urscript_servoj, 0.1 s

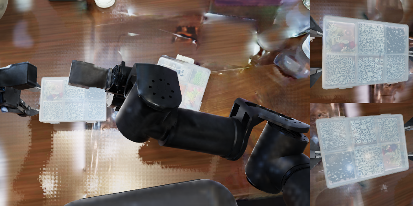R joints -33 -7 62 -104 27 86 60, 384 67 58, 12 37 -92, 96 -28 1, 0. L joints -88 62 -120 -100 29 14 -47, 411 260 58, -5 -38 -92, -99 12 0, 49. Camera 145 -23 867, 26 -1 -97, -14 -99 -2
servoj([-0.5715, -0.1219, 1.0767, -1.8212, 0.4691, 1.4929, 1.0516]) # right
rq_move(255) # right
servoj([-1.5427, 1.0803, -2.0970, -1.7406, 0.5144, 0.2426, -0.8260]) # left
rq_move(138) # left

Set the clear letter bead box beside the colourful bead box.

servoj([-0.5416, -0.1035, 1.0653, -1.7914, 0.4592, 1.4362, 1.0316]) # right
rq_move(254) # right
servoj([-1.5054, 1.0504, -2.0962, -1.7163, 0.5184, 0.2009, -0.8015]) # left
rq_move(139) # left
